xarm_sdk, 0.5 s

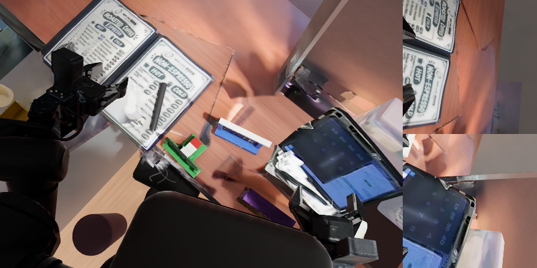R 253 -222 214, 94 17 -28, 17 -98 0, 107. L 353 317 200, 80 -16 -58, -20 -98 -1, 68. Camera 154 28 853, 19 6 -98, 31 -95 0
right.set_servo_cartesian([253.2, -222.0, 213.6, 179.9, -73.6, 10.1])
right.set_gripper_position(850)
left.set_servo_cartesian([353.2, 317.2, 200.3, -178.9, -54.7, -12.4])
left.set_gripper_position(539)

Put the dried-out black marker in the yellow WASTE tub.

left.set_servo_cartesian([297.7, 248.9, 86.1, -180.8, -51.1, 1.4])
left.set_gripper_position(369)
